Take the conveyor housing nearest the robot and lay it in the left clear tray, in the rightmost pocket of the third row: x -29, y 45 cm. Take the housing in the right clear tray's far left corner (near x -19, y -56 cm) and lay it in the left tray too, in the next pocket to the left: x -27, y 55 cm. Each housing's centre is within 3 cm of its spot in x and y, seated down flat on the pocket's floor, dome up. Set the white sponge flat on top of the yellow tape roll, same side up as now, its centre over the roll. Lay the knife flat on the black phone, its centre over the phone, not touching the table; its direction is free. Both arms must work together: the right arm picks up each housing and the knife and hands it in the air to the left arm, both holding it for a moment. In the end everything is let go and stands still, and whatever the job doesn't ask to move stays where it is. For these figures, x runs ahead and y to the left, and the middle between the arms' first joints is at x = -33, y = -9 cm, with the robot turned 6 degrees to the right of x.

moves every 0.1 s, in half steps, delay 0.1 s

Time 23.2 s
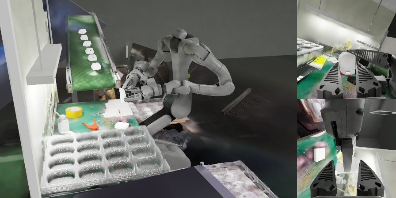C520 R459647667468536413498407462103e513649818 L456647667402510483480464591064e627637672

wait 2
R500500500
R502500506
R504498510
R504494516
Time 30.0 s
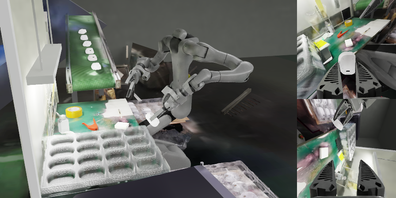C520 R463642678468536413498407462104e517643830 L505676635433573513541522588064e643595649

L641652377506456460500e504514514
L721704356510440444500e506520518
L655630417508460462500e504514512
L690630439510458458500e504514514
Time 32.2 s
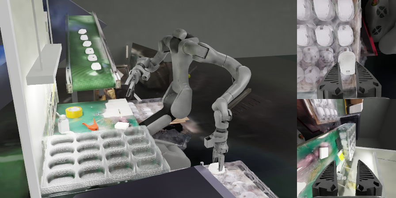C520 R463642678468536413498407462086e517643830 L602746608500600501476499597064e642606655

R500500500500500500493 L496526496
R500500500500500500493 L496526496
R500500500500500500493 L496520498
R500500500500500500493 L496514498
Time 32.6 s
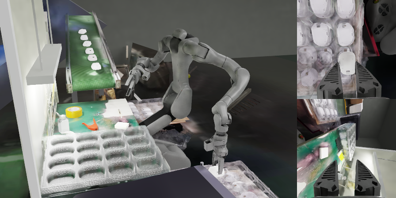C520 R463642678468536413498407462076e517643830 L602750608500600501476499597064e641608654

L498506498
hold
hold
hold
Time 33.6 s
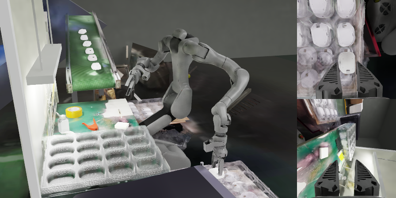C520 R463642678468536413498407462070e517643830 L602751608500600500477500597072e641609654

hold
hold
hold
L500496500
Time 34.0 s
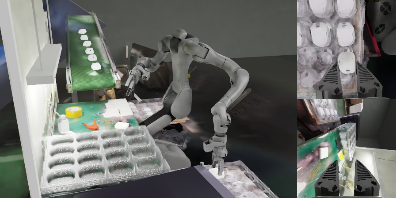C520 R463642678468536413498407462070e517643830 L602751608501600500476500597071e641609654

L500490500
L500482500
L502476500
L504478502
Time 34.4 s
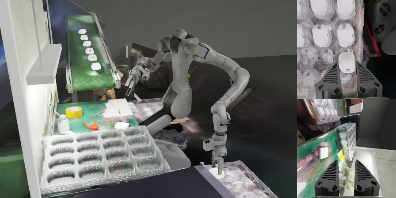C520 R463642678468536413498407462070e517643830 L601749607501600500477501597071e641609654

L504486504
L502488504
L502484504
L502484504
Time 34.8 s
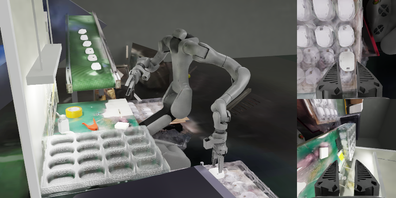C520 R463642678468536413498407462070e517643830 L601746607501600499477501597071e642607655

L502486504
L502486504
L502490504
L502490504502500502525
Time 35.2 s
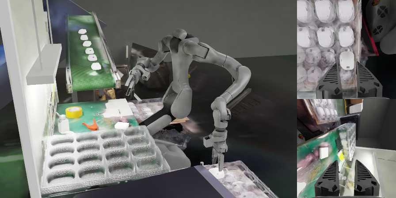C520 R463642678468536413498407462070e517643830 L601743607501600499477501597071e643605655

L502490504502500502525
L500492504502500500514
L498492504
L500492502
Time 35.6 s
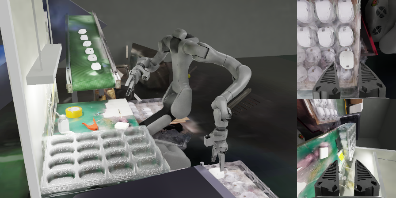C520 R463642678468536413498407462070e517643830 L602742607501600500477500597094e643604655

L502492502
L502492504
L500492504
L500494504
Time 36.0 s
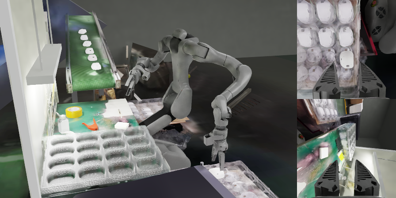C520 R463642678468536413498407462070e517643830 L602740607501600500477500597094e644603655

L502494504
L502494502
L502494502
Re506506494 L502494504e504502510
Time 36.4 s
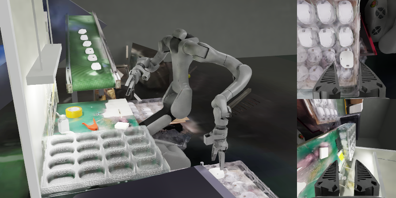C520 R463642678468536413498407462070e517643830 L602739607501600500477500597094e644603655

Re506506494 L500494504e504502510
L500494502
L500494500
L502494500
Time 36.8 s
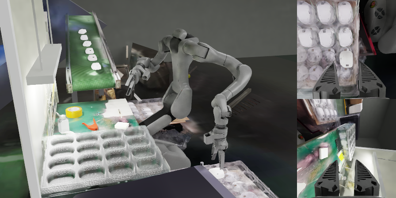C520 R463642678468536412497407463070e518643829 L601738608501600500477500597094e644603656

L504496500
hold
hold
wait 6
R500502500500500498500e500500500
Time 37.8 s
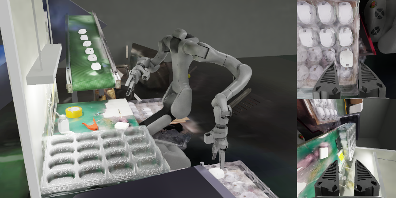C520 R463642678468536413498407462070e518643829 L602738608501600501477500597094e644602656

R502504502498500494500e502498502
R504508506496502488500e508498506
R508512508496502482500e512496510
R508516512494504476500e516496512
R506518516492506472500e520494516
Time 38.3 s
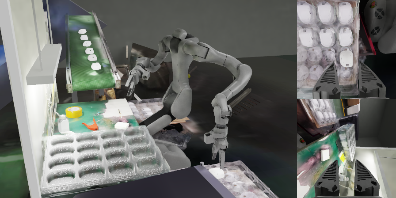C520 R464644680471537412487407465070e520643831 L602738608501600501477500597094e644602656

R506526520492508468500e526490520
R506528524492510464500e528490522
R506530528490512460500e530488524
R504534530490514458500e532484526
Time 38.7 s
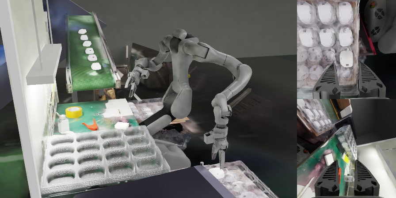C520 R465648684475538411462411473070e525641835 L602738608501600501477500597094e644602656

R504542536492516454500e534482526
R502544540492520452500e534480528
R502548544492522452500e536476528
R504552548494522450500e534474530
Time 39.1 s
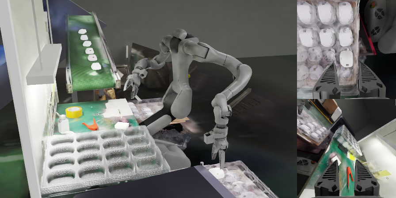C520 R465654691476539411436425484070e530638839 L602738608501600501477500597094e644602656

R506556552494522448500e532472528
R508560554496524448500e532470528
R512566558498526448500e532468528
R516568560500526450500e530466528
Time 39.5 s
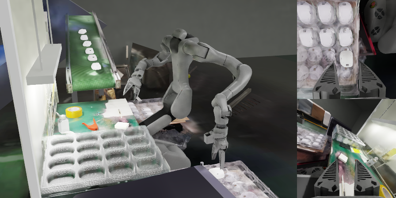C520 R465664702477544413410456502070e537632845 L602738608501600501477500597094e644602656

R522570562502526450500e526466526
R530570562504524450500e522466524
R536568560506524450500e520464524
R542566560506524452500e518464522
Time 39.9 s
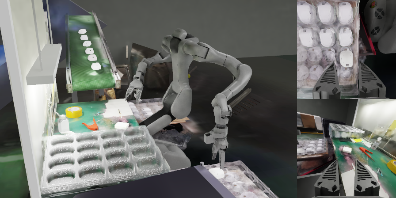C520 R469675713478552417402485516070e541626850 L602738608501600501477500597094e644602656

R548560558506520454500e518464522
R554558556508520454500e514464520
R556552552508518458500e510466518
R560546548508516462500e510466516
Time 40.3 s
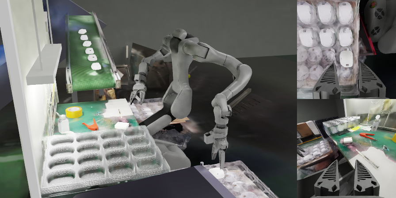C520 R478686725485562423407518533070e544618854 L602738608501600501477500597094e644602656

R560540544508514464500e508470514
R560534538508512466500e504474512
R554528534508510470500e502476510
R550522530508508474500e500478508
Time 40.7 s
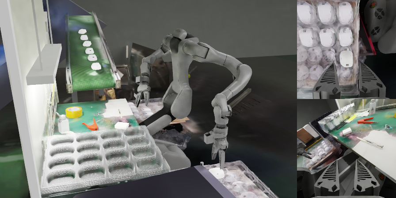C520 R488691732493567427417537542070e546612857 L602738608501600501477500597094e644602656

R546516524506506478500e500482508
R538512518504504482500e500484506
R528510514504504486500e500490504
R518508510504502492500e500494502
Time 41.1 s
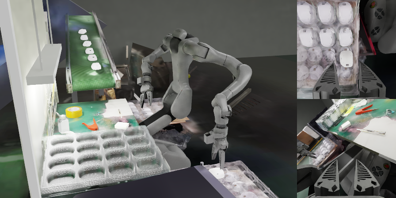C520 R494693735498570428423545546070e546609858 L602738608501600501477500597094e644602656

R510504506e500498502
R506502502
R506502500
R506502500
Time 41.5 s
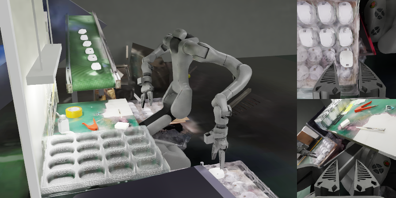C520 R496694736499571429425546547070e546609858 L602738608501600501477500597094e644602656

R506502500
R506502500
R506502500
R504500500
R504500500
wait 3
R492510508502504498500e500500500
R466534534508516496500e500500500
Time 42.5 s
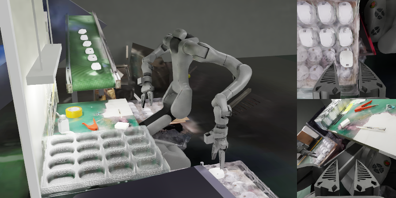C520 R496694737499571430425546547070e546609858 L602738608501600501477500597094e644602656

R435566572518530496500e500498500
R413592611526540494500e500498500
R409614651532550490500e500498500
R415622687540556488500e500498500
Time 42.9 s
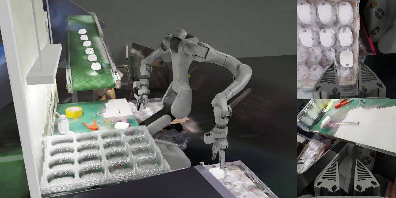C520 R482709754487581442440540569070e546608858 L602738608501600501477500597094e644602656

R434620716544556488500e498498500
R456608728544554488500e500498500
R484590722542550486500e500498500
R504568698538542486500e498500500
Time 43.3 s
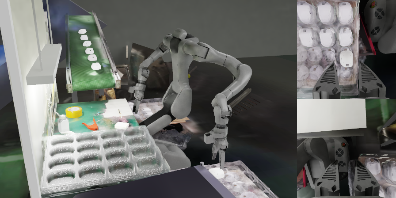C520 R470734803479596481480515597070e546608858 L602738608501600501477500597094e644602656

R513546656530532488500e498500500
R509524596518520494500e498500500
R500508538508508498500e498500500
R500502508
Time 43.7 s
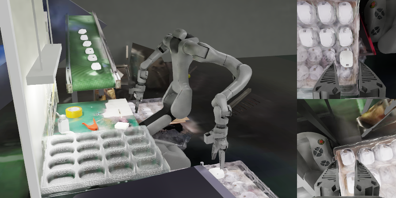C520 R472739824483598498495501600070e546608858 L602738608501600501477500597094e644602656

hold
hold
hold
R498504500500494500500
R496506500500488500500
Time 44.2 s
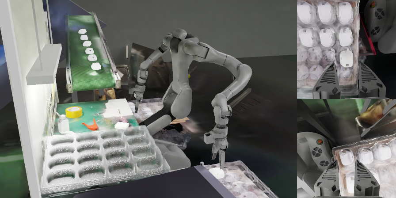C520 R472740825483599499495501600070e545608858 L602738608501600501477500597094e644602656

R490508500500476500500
R488512500500468500500
R490516502500468500500e482504498
R494518502500470498500e484508498
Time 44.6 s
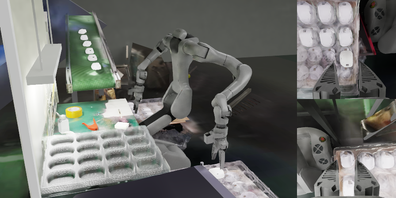C520 R470742825483598496478501598070e541607859 L602738608501600501477500597094e644602656

R488518500500480500500
R486520500500490502500
R486522498
R482522498
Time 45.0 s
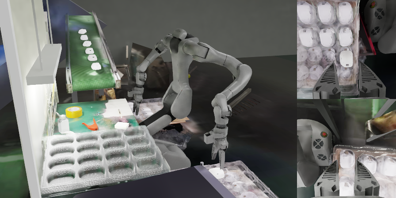C520 R470746825485599494466501594070e539608858 L602738608501600501477500597094e644602656

R480520498e500534488
R480518496e506538486
R486514492
R488510496
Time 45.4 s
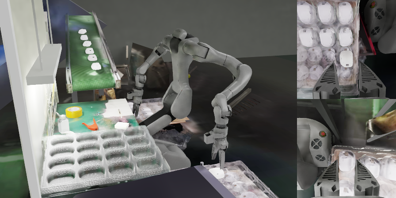C520 R469751825484599494466501594070e538612857 L602738608501600501477500597094e644602656

R492504500
R492500500
R494500500
R494500500
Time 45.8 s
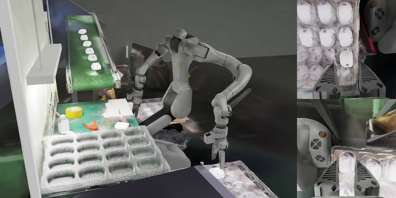C520 R468752824484599494466501594070e538614856 L602738608501600501477500597094e644602656

R494500500
R496500498
R496500498
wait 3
R498500500500500500495
R498500500500500500495
R498500500500500500493
R500500500500500500493
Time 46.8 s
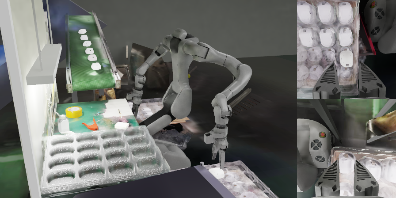C520 R467752824484598493466501594064e538614856 L602738608501600501477500597094e644602656

R500500502500500500493
R502500502500500500493
R500500500500500500495
R500500500500500500495
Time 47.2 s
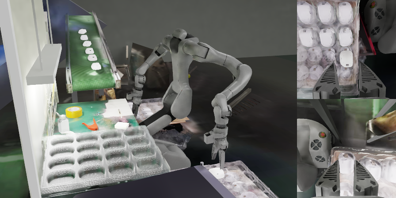C520 R467752824484598493466501594062e538614856 L602738608501600501477500597094e644602656

R500494502500500500507
R500490500
R502480502e516504498
R502472502e518502500
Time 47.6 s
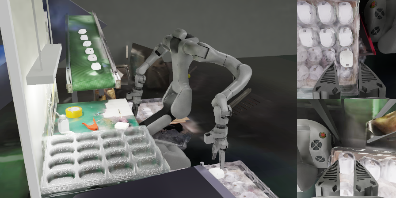C520 R467749824484598493466501594062e538613856 L602738608501600501477500597094e644602656

R506482500
R508484502
R504476502
R506478502
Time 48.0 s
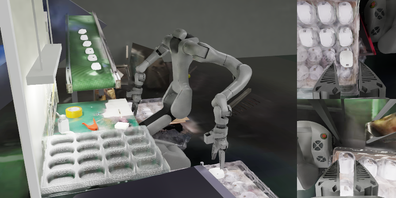C520 R466746824483598493466501594062e540613856 L602738608501600501477500597094e644602656

R508478502
R506474502
R506482502
R508490502
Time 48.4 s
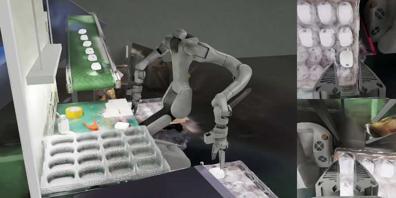C520 R467741824484598493466501594062e542611857 L602738608501600501477500597094e644602656

R504488502
R502492502
R504498502
hold
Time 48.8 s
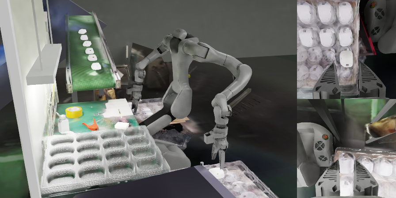C520 R467739824484598493466501594062e542611857 L602738608501600501477500597094e644602656

hold
R510492476494500498500e504502500
R531474412480502494500e518508496
R557446330462504492500e536516492
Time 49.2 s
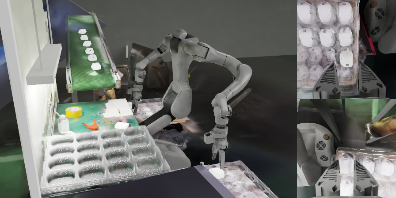C520 R469738820485598490466505594062e544611857 L602738608501600501477500597094e644602656

R576404271446502490500e554524486
R590360243438498490500e564528478
R598326249436494490500e568530475
R598308275440490494500e564528470
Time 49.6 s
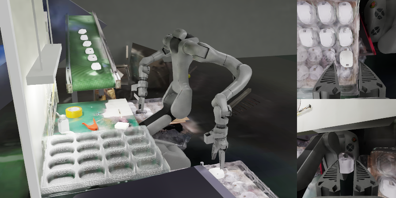C520 R486716774493588454468542585062e553615854 L602738608501600501477500597094e644602656

R593316319450488498500e558524470
R579348369462488500500e548520474
R549404426476492502500e530512482
R516462472490498502500e514506492
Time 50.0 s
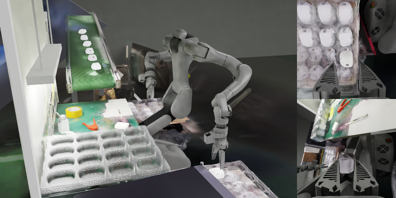C520 R505681739500568426463569563062e563620849 L602738608501600501477500597094e644602656

R504490494
hold
hold
hold
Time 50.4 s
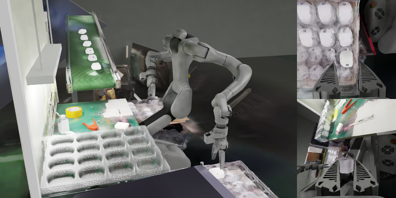C520 R505680738500567426463569562062e565621848 L602738608501600501477500597094e644602656

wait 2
R494502496e494504500
R480506486500498506500e486514496
R460510470498498514500e476530488
R434510454496498522500e466544482
R416506437496496528500e452554476
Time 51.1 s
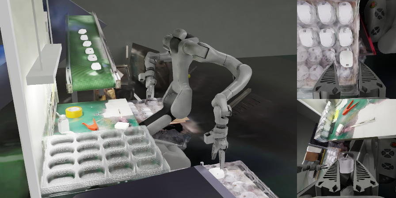C520 R501682734498567425459567561062e562624847 L602738608501600501477500597094e644602656

R401500427496494536500e438558470
R389490417494494542500e430558465
R387476407494492544500e422556463
R385462403494490548500e412550461
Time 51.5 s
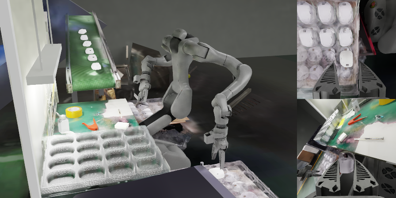C520 R484683719486563423441557557061e551635841 L602738608501600501477500597094e644602656

R383450403494490552500e406542461
R393438401494490552500e406532463
R403430405496488552500e404524465
R413424411496488552500e406516467
